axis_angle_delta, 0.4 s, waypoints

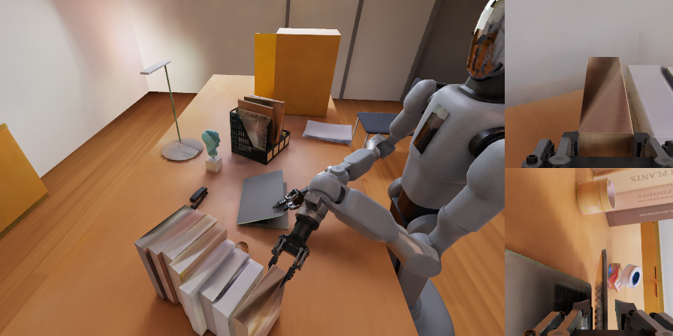R 546 7 74, 86 40 -32, 34 1 94, 22. L 543 397 212, 46 81 -37, 87 -50 0, 42. Camera 562 759 842, 9 -80 -60, -99 -11 0

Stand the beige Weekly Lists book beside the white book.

right position: 0.0 0.0 0.1; rotation: 0.93 0.18 -0.33 0.1; gripper: 0.0
left position: 0.0 -0.1 -0.4; rotation: -0.81 0.58 0.00 0.6; gripper: 5.4
